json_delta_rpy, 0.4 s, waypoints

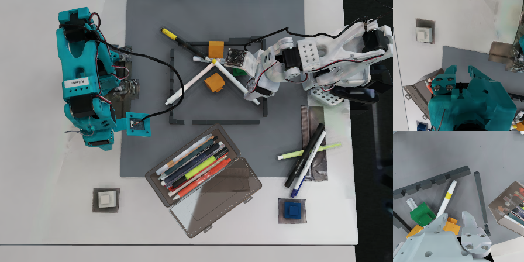R -45 -71 67, -8 35 -93, -96 22 16, 19. L -169 188 113, -16 -1 -99, 97 18 -16, 18. Camera -255 -14 863, 15 5 -99, 6 -100 -4

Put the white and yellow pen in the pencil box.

{"right": {"position": {"x": 14.3, "y": -10.0, "z": -18.5}, "rotation": {"roll": -4.3, "pitch": 6.2, "yaw": -23.7}, "grip": 0.18}, "left": {"position": {"x": 0.2, "y": -0.2, "z": -0.1}}}
